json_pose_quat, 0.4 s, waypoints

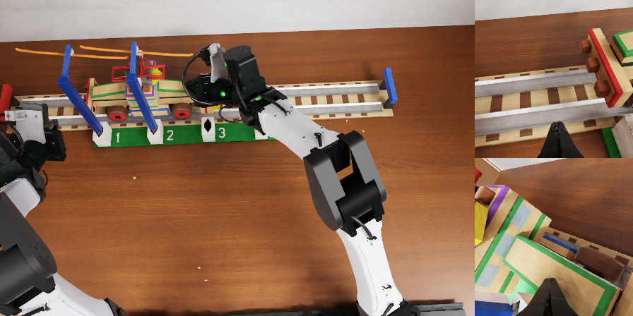R 530 117 111, 43 78 -45, 48 -62 -63, 0. L 452 425 95, 88 -9 -47, -11 -99 0, 0. Camera 29 22 899, 37 -1 -93, -4 -100 0
{"right": {"position": [0.530, 0.117, 0.111], "rotation": [0.419, -0.841, -0.125, -0.319], "gripper": 0.000}, "left": {"position": [0.452, 0.425, 0.095], "rotation": [0.026, 0.856, -0.046, 0.514], "gripper": 0.000}}

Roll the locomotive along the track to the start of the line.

{"right": {"position": [0.533, 0.139, 0.082], "rotation": [0.403, -0.855, -0.111, -0.307]}}
